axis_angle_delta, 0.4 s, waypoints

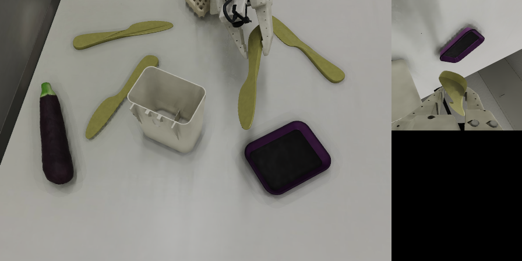R 185 42 123, 78 16 -61, 17 88 45, 21. Camera 479 -40 495, -43 0 -90, 2 100 -1

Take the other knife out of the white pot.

position: -2.0 2.2 -5.5; rotation: -0.69 -0.10 0.72 44.8; gripper: 0.0
